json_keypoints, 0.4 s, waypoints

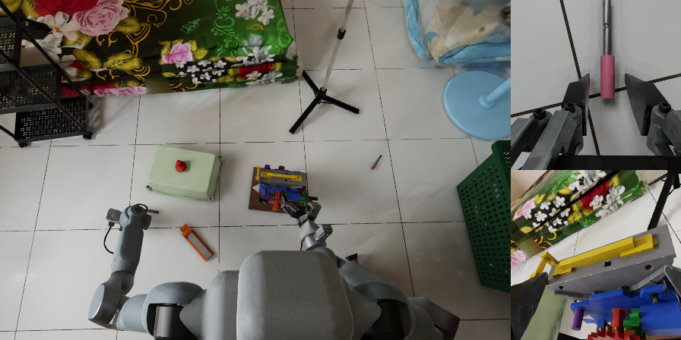R 400 -95 265, 91 26 -32, 8 -88 -47, 100. L 321 625 15, 9 45 -89, 98 -21 0, 30. Camera 59 51 1515, 32 0 -95, 0 -100 0
{"right": {"points": [290.7, -126.0, 304.2, 395.2, -42.5, 293.6, 404.8, -147.9, 237.1]}, "left": {"points": [309.2, 571.6, 122.1, 345.2, 619.9, 15.3, 295.9, 630.5, 15.4]}}

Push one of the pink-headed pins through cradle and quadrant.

{"right": {"points": [290.6, -125.9, 304.2, 395.1, -42.1, 293.8, 404.7, -148.4, 236.8]}, "left": {"points": [309.8, 574.1, 118.0, 330.5, 625.7, 11.2, 310.9, 629.8, 11.2]}}
